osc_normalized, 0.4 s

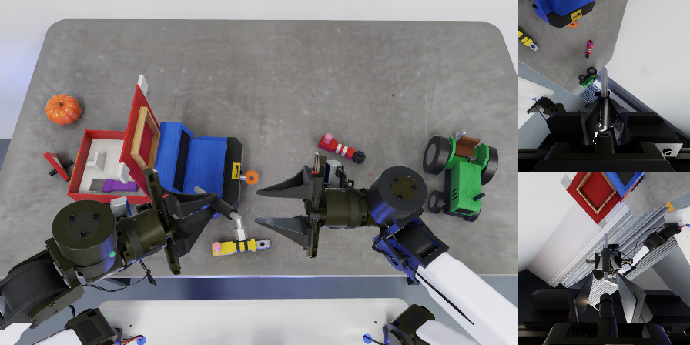R 178 -17 331, 2 100 2, -70 3 -71, 40. L 189 60 317, 51 -80 -32, 62 8 78, 17. Camera 9 -5 835, 41 -1 -91, -1 -100 1

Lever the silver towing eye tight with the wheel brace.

[0.000, 0.000, 0.000, 0.000, 0.000, 0.000, 0.09, 0.004, -0.002, -0.005, 0.006, 0.012, -0.003, 1.00]
